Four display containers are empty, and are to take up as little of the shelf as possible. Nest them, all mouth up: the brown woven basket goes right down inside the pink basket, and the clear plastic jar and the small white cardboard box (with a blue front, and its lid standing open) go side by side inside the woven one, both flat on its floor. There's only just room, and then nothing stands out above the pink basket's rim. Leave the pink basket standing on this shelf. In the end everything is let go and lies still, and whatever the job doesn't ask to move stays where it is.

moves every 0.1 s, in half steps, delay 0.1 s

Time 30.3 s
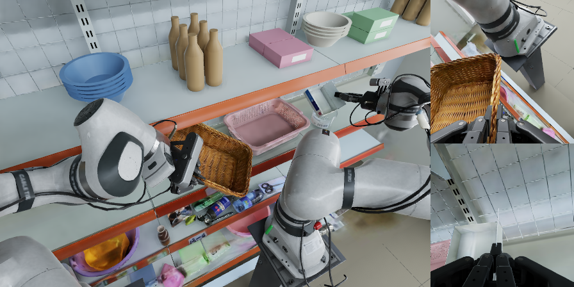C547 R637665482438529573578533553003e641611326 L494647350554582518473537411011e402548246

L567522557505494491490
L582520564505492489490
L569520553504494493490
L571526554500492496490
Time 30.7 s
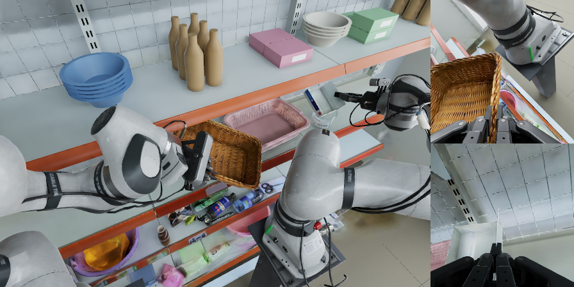C547 R637665482438529573578533553003e641611326 L504648355559578521478541411011e405544260

L575528559498490495490
L584526563496488494490
L571524554497490496490e599486573
L573530560496486498490
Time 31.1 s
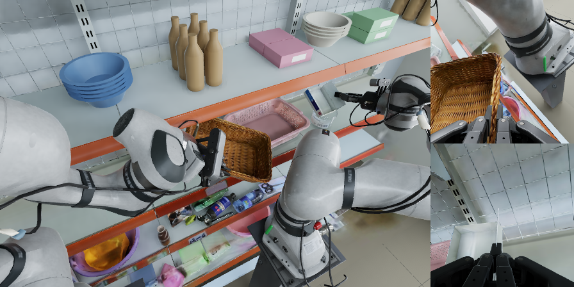C547 R637665482438529573578533553003e641612326 L512651360561576522484540410011e413541271

L575534563496482495490
L583536567494478495490
L570534556496482495490
L569536562494478495490
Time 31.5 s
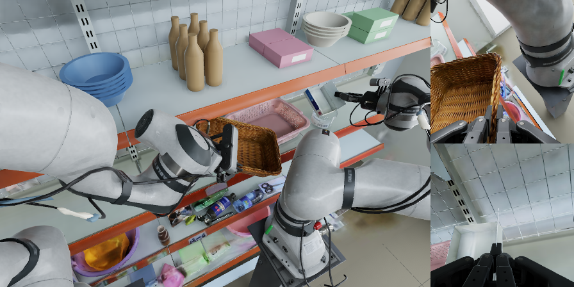C547 R637664482438528573578533553003e641612326 L522654366563574525493537407011e426540279

L570538570492472489490
L566536568492470489490
L574536571492468485490
L580538572492468480490
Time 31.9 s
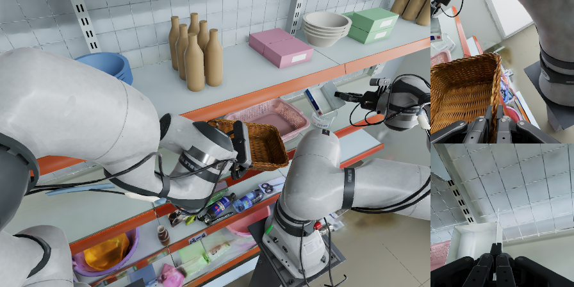C547 R637664482438528573578533553003e641612326 L531657373564571529508532406011e438542285

L570532565494474481490
L578526562494478477490
L585518562494482468490
L575510552495486470490
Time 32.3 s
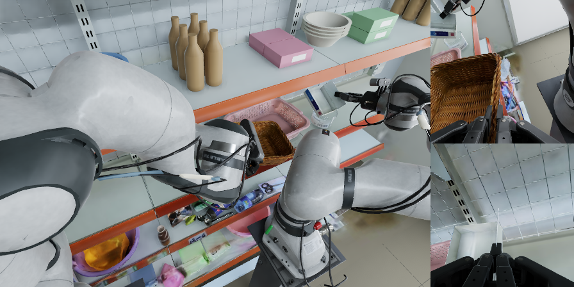C547 R637664482438528573578533553003e641612326 L542660381568564536526525407011e450546290

L580504550498490465490
L585496548498494461490
L574496540499496466490
L576492541500500464490
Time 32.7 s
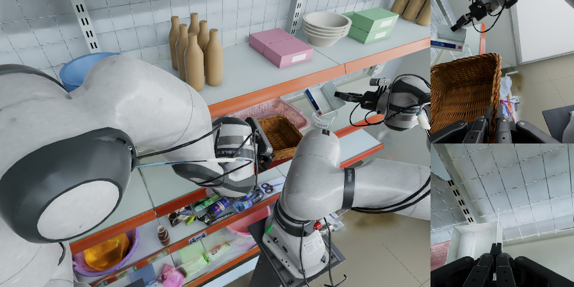C547 R637664482438528573578533553003e641612326 L553659386577552537533517407011e456549294

L580488541502504461490
L568490535502504465490
L570490538503506463490
L577488539505508460490e557544529
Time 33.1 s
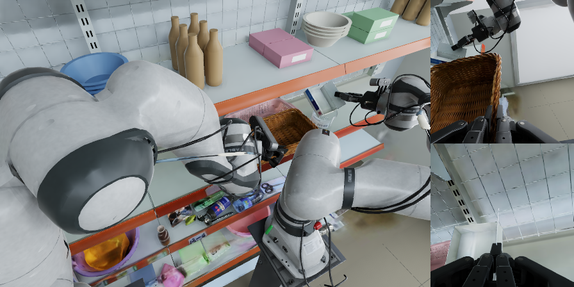C547 R637664482438528573578533553003e641612326 L562656389585539536534513407011e460552297

L568490535507506465490e555542524
L573492537508510466490
L582492537510512467490
L577492535509512469490
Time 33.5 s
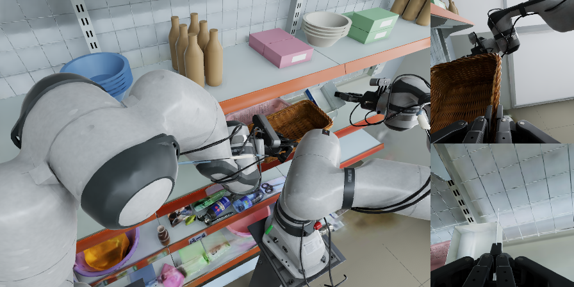C547 R637664482438528573578533553003e641612326 L573652393593519532530509405011e467558301

L578496545513514471490
L579498552516516472490
L576498557518516473490e568588546
L569508571522514480490e569600549
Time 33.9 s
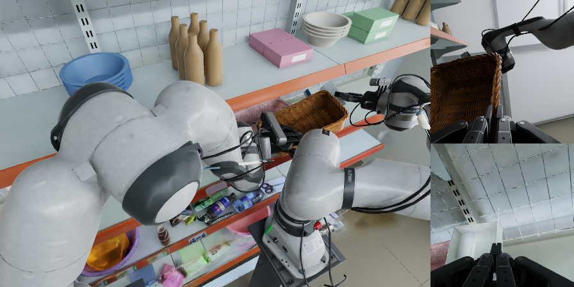C547 R637664482438528573578533553003e641612326 L583648397596506526525512404011e473564305

L564520582523512485490
L562528590525512490490
L548528569519508494490
L523538573515502501490
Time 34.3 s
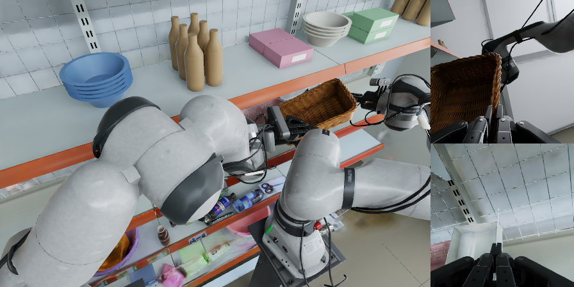C547 R637664482438528573578533553003e641612326 L591647407598497520520522405011e480575310

L500546579514496507490
L483550590516490513490e525564526
L482546579512490513490e522556518
L472552576508486515490
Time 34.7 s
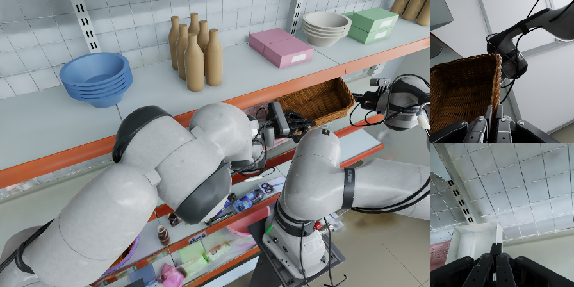C547 R637664482438528573578533553003e641612326 L590650419598499522521533408011e484583314

L468558571504482518490
L458564573503476520490
L465556560501480516490
L459556558501478516490
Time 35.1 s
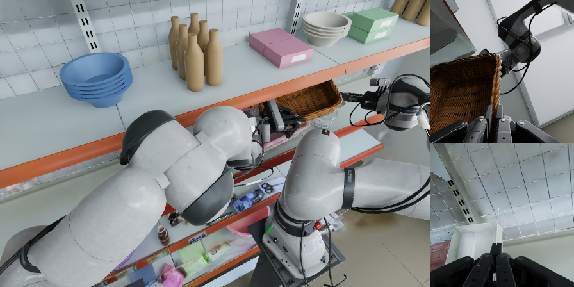C547 R637664482438528573578533553003e641612326 L586655428595506529525537411011e485586315

L456556556501478516490e520530497
L454556555501478516490e521530495
L458554546499482515490
L469548534499486511490
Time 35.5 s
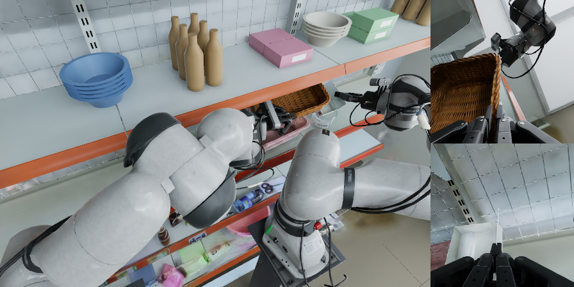C547 R637664482438528573578533553003e641612326 L579659435591513539531541414011e486588314

L476548528493486510490
L481548524489486508490
L485548521485488508490e517530497
L488546519486490506490e517530497
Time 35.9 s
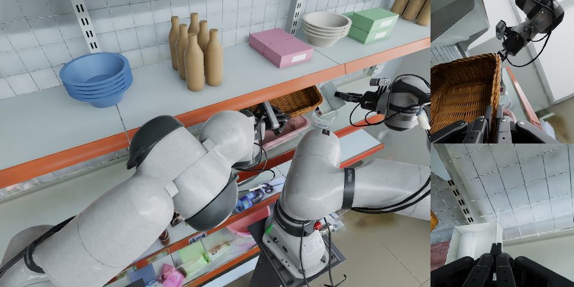C547 R637664482438529573578533553003e641612326 L576662439588518543533542416011e488589314

L489548517484490505490
L490552515484490505490
L490552515481490506490
L491548513484490505490
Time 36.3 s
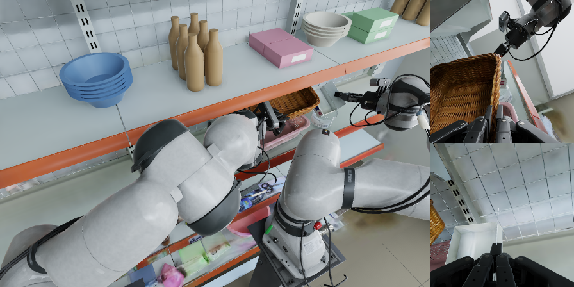C547 R637664482438528573578533553003e641612326 L575664440586522546535539415011e489591313

L493542510487494504490
L495538506489496503490
L493534505491498504490
L493534505491498504490
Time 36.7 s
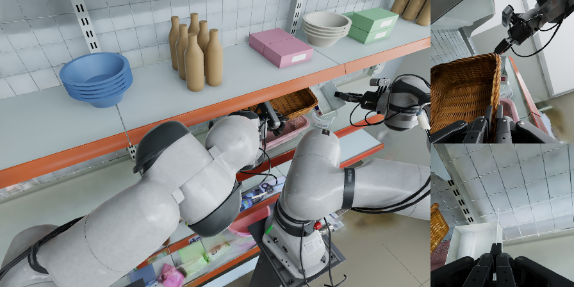C547 R637664482438528573578533553003e641612326 L575666441585524547537537415011e490592313

L493534505492498503490
L493534505492498503490
L491534504494498504490
L491534504494498504490
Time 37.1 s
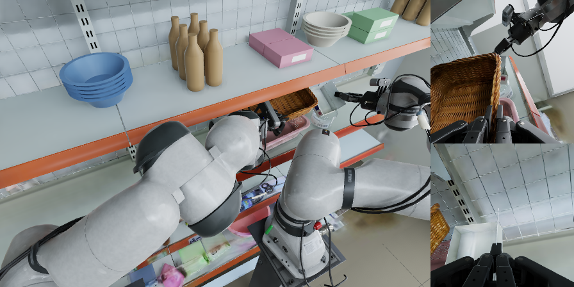C547 R637664482438528573578533553003e641612326 L575666441585524547537536415011e490592313

L491532504494498504490
L494532504494498504490
L492540507488496505490
L491550509482494509490
L489560512477490511490
L490566515474488511490
L492568516472488510490
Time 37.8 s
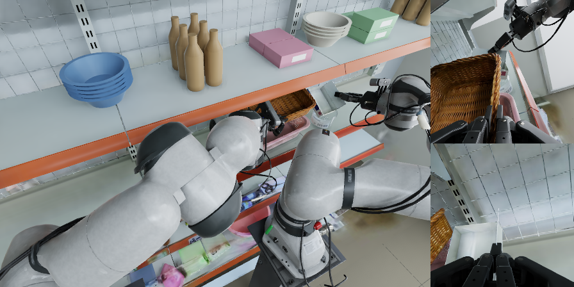C547 R637664482438528573578533554003e641612326 L574669442582530548539532414011e490593313

L492570516471488512490
L491572518471486512490
L490572520472486510490
L489572521472484510490
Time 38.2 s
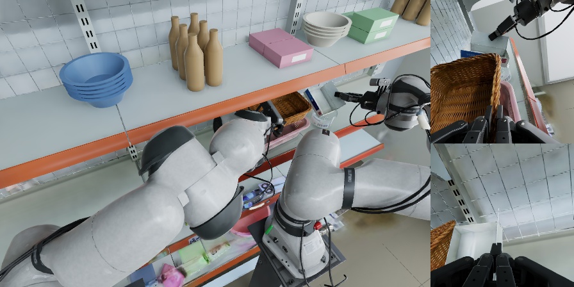C547 R637664482438528573578533554003e641612326 L574674443578539549541526413011e491596313

L489572521472484510490
L488572523473486509490
L488570523474486507490
L489560521479488505490
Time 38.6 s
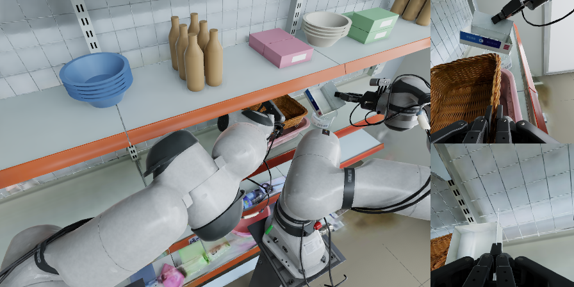C547 R637664482438528573578533554003e641612326 L573680445572550548546518413011e492600315

L488558519485490503490
L489554517488494501490
L488554514490494502490
L486556513493496501490
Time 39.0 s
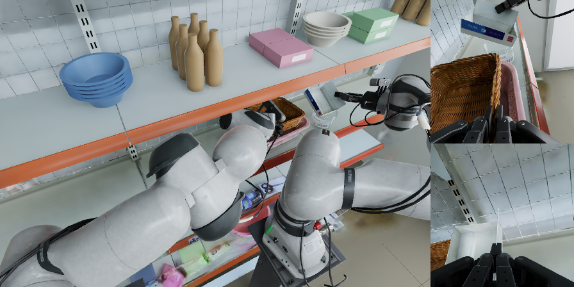C547 R637664482438528573578533554003e641612326 L573683446570553548547515413011e492603316

L486556513493496501490
L487556512493496501490
L487550512494496499490
L488542510494496499490
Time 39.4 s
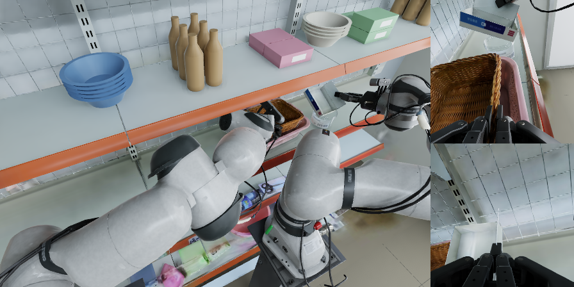C547 R637664482438528573578533554003e641612326 L572686447570553547547515413011e491605317

L489536508494496499490
L489534508494494499490
L490532506492494498490
L488534505492494498490
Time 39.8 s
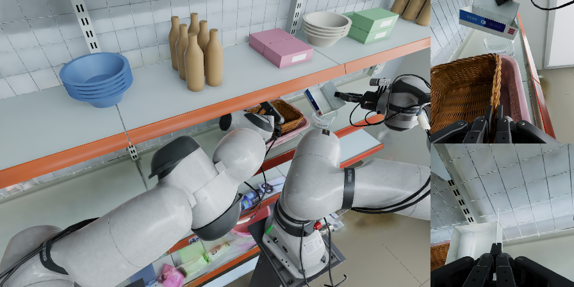C547 R637664482438528573578533554003e641612326 L573686447570553548547515413011e491606318

L488534505492496498490
L488536505494496499490
L488536505494496499490
L485540508492494498490
L482546509489492499490
L479550510489492499490
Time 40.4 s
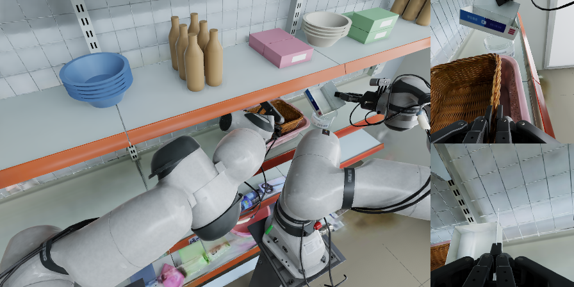C547 R637664482438528573578533554003e641612326 L572686447570553548548515413011e491606318

L481548511489492499490
L482550509491494500490
L485552508492494498490
L486554506492494498490
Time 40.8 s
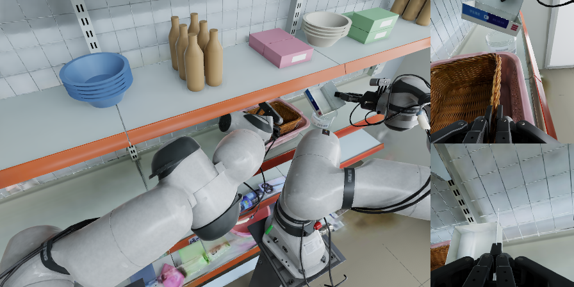C547 R637664482438528573578533554003e641612326 L571689448569554548549513414011e491608318

L487548507492494498490
L487542507492494498490
L489536508494494499490
L489534508494494499490
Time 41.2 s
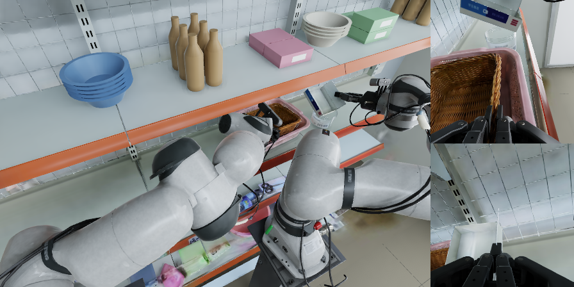C547 R637664482438528573578533554003e641612326 L571691448569555547549513414011e491609319

L487534507494494499490
L488534505492494498490
L487536504492494498490
L487536504492496498490
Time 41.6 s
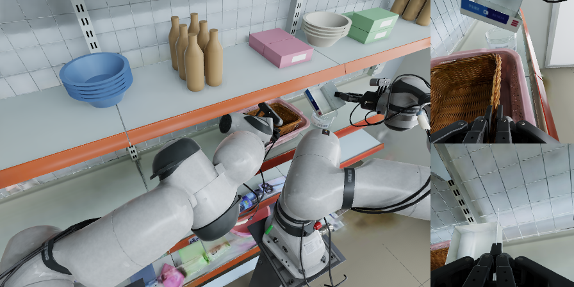C547 R637664482438528573578533554003e641612326 L572691448569554548549513414011e491609319

L487536504494496499514
L486536506494496499514
L487536504494496499514
L486536506494496499500
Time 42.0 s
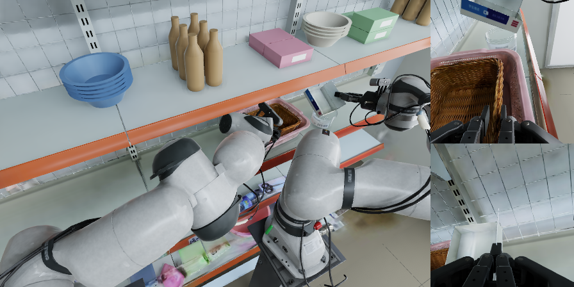C547 R637664482438528573578533554003e641612326 L572690448569554548549513414025e491609319

L484538505494496499500
L482540504494494499500
L483540503494496499500
L483540503492496498500
L483540503492496498500
L483540503492496498500
L486540502492496498500
L484518496491498495500
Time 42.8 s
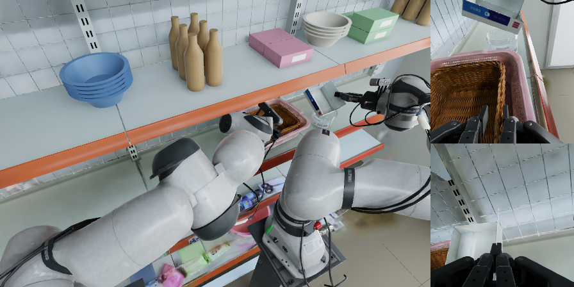C547 R637664482438528573578533554003e641612326 L572690448569554548550513414025e491609319

L482494491493500492500
R492502498497508496497 L474474476493504483500
R486502497495516493497 L468456457493510474500
R479504494492526489497 L458464429494510472500
